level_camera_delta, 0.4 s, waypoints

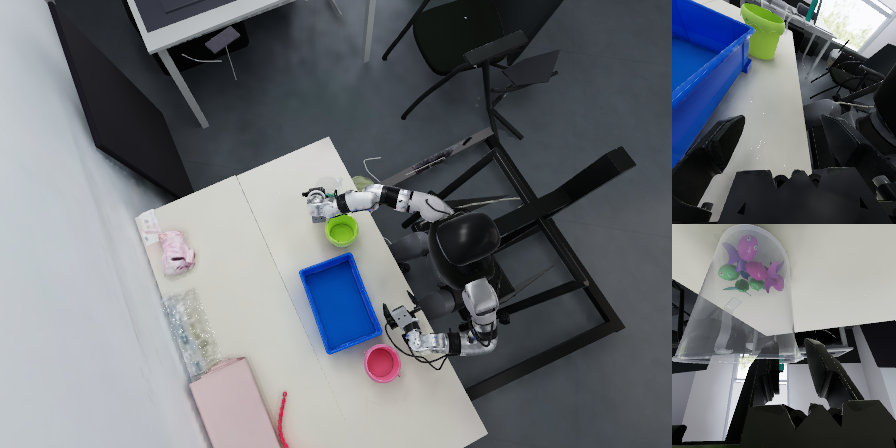R -71 1324 542, -6 76 65, -99 3 -13, 32. L 205 1345 155, -31 40 86, 84 -30 44, 83. Camera 1427, 0 95 30, 100 0 0

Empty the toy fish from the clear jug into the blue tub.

R497507510501500502468 L500500500
